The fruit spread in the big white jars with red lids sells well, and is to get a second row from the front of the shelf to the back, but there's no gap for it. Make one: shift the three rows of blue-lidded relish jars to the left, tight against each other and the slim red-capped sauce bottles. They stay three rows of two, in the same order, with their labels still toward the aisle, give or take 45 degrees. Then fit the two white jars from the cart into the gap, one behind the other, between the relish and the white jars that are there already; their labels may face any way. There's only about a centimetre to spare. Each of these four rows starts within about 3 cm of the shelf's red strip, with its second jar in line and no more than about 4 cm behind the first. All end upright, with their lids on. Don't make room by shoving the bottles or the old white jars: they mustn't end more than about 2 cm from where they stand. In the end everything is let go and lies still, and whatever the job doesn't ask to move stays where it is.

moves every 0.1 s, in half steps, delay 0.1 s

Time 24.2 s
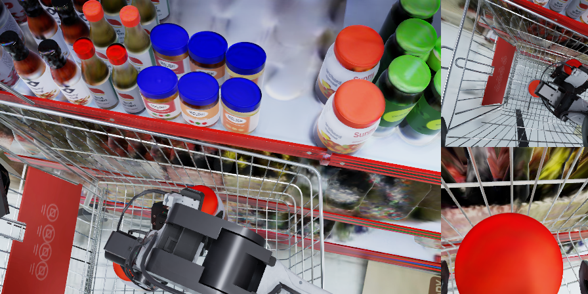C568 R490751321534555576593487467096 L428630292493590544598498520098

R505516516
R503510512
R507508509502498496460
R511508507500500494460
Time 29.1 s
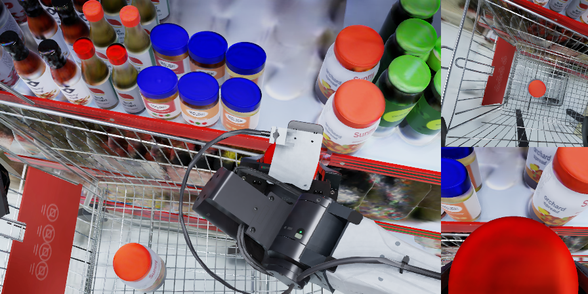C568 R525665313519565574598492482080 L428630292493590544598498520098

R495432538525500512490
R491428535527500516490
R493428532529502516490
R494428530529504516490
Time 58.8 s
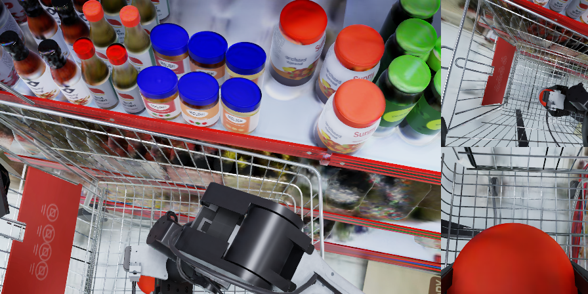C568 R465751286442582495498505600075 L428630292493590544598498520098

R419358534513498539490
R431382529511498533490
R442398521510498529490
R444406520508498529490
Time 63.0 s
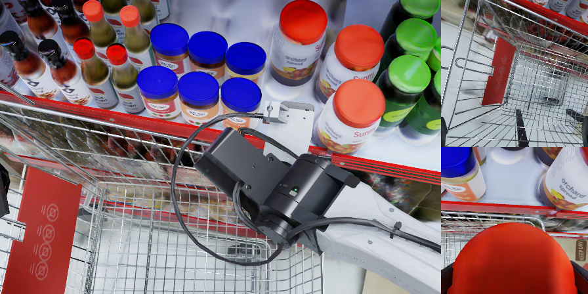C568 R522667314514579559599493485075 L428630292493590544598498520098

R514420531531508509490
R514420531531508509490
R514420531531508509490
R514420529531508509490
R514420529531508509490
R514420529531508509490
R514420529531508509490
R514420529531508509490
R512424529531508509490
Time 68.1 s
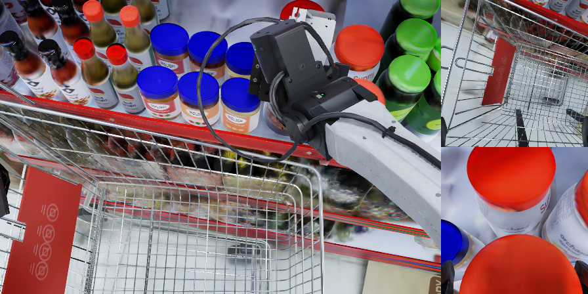C568 R529667354511568572598503482088 L428630292493590544598498520098

R487592465470486500500
R487594463468486499500
R488584447466488497500
R488572431466488495500
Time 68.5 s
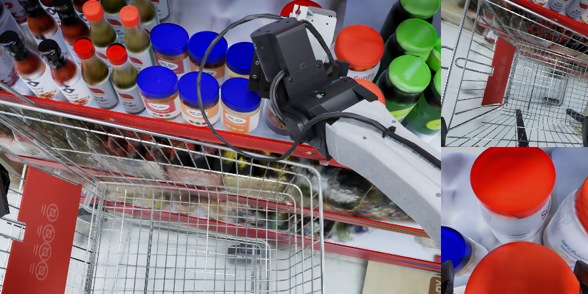C568 R529666355511567574598504481088 L428630292493590544598498520098

R493554409467492491500
R499538394469494489500
R492516371471496490506
R491508359473496492506
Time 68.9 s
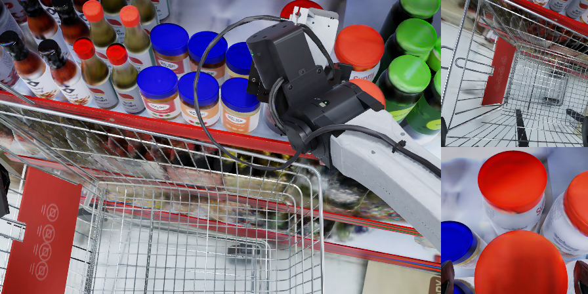C568 R529659350513564576598504481089 L428630292493590544598498520098

R504508346473494492507
R523506343473492492500
R564518351471486488500
R596538359467478483500
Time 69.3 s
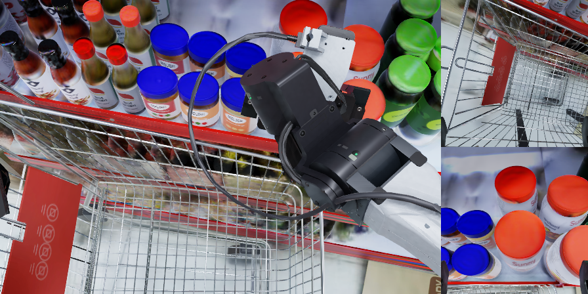C568 R528642332508558581598510483096 L428630292493590544598498520098

R602560378464474477500
R589570395460468475500
R551586418456466476500
R525600434452464476500
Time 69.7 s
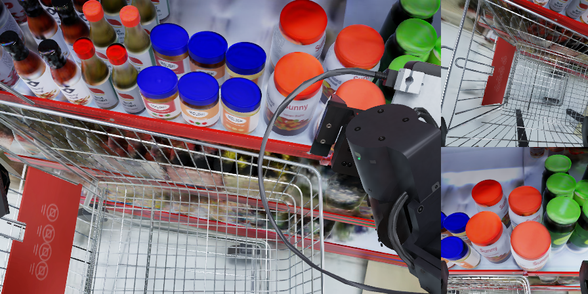C568 R547631317507552585598511485096 L428630292493590544598498520098

R500608450451466480500
R487608459453468482500
R476610468453472486500
R474606472455474488500
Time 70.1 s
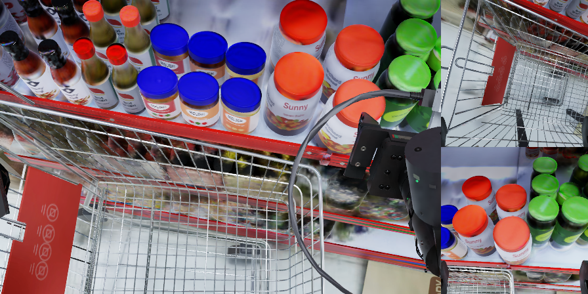C568 R553630312506552585599506489096 L428630292493590544598498520098

R474604476457476490500
R472600478459478491500
R472600478460480493500
R470600478460480493500
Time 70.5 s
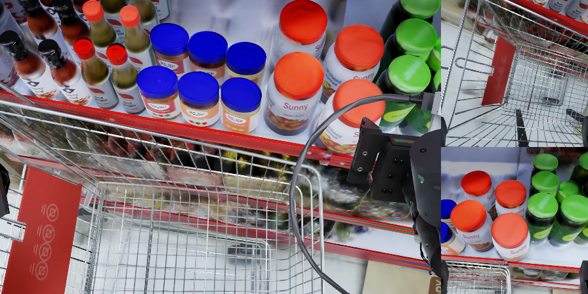C568 R553630311505553584599505491096 L428630292493590544598498520098

R472600478460480493500
R472598480460480493500
R472600480460480493500
R470600479458480493500
R470600479458480493500
R470598479460480493500
R470598479460480493500
R469598481460480493500
R469598481460482493500
R469598481460480493500
R471598482460482493500
R471598482460482493500
R469598481460482493500
R471598482460482493500
R471598482460482493500
R471598482460482493500
R471598482460482493500
R471598482460482493500
R471598482460482493500
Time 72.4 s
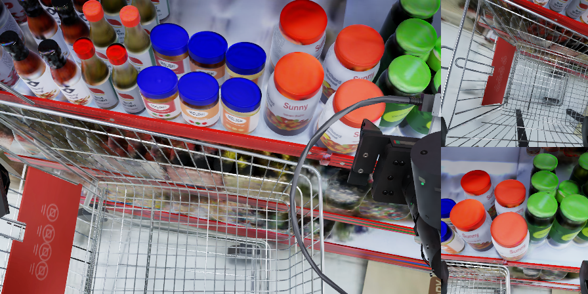C568 R554631311505554584600504491096 L428630292493590544598498520098

R473588482464482495500
R477562482472484500500
R481530486484488503500
R485516491492490505500
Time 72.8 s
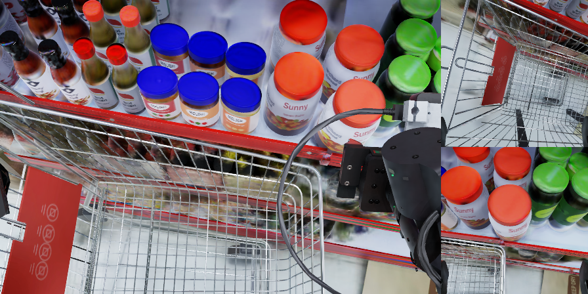C568 R552641310505565576600499495096 L428630292493590544598498520098

R485512491494492506500
R487510493494492506500
R487510493494492506500
R487510493494494506500
R487510493494492504500
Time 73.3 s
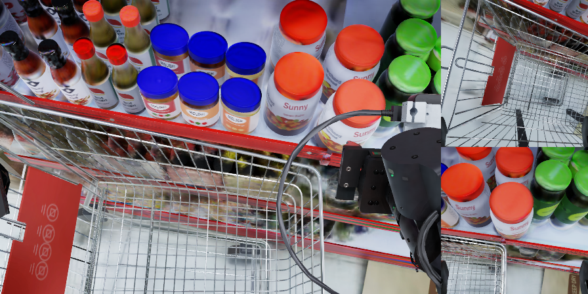C568 R552641309504565576600499496096 L428630292493590544598498520098

R487510493494492504500
R489510493494494504500
R489510493494494504500
R489510493494494506500
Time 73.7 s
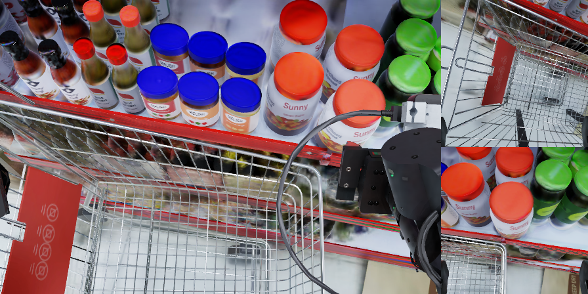C568 R552642309504565575600499496096 L428630292493590544598498520098

R489508493494494506500
R489508493496494506500
R487508493496494506500
R486508495496494506500
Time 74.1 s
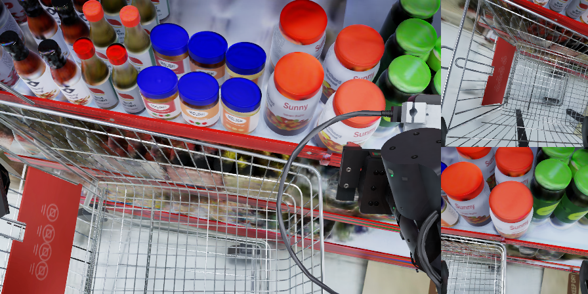C568 R552642309504566575600499496096 L428630292493590544598498520098

done
